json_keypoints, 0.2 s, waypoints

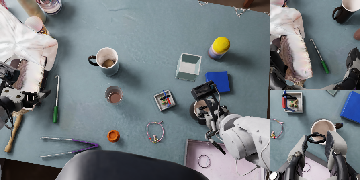R 376 -209 145, 42 29 -86, 57 -82 0, 35. L 354 353 221, 78 -21 -59, -26 -97 1, 120. Camera 189 -6 1039, 23 4 -97, 17 -99 0
{"right": {"points": [325.5, -243.4, 248.4, 360.4, -186.2, 145.0, 391.6, -231.7, 145.1]}, "left": {"points": [260.1, 378.5, 291.6, 335.9, 285.5, 221.5, 371.8, 421.0, 220.6]}}

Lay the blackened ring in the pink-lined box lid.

{"right": {"points": [307.3, -261.3, 248.8, 345.4, -206.0, 146.4, 372.6, -246.3, 146.3]}}
